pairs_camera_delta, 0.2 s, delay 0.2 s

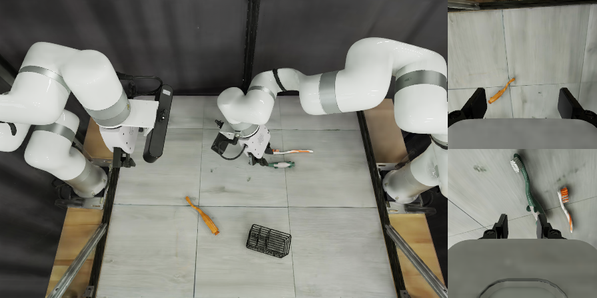R 143 28 976, 44 57 70, 42 -82 40, 39. L -228 -4 727, -2 43 90, 7 -90 43, 89. Camera 981, 0 -43 -90

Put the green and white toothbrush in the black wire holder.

R: position x=-1 y=+4 z=+27 rotation rx=+0.0 ry=-0.6 rz=-3.7 grip=-1
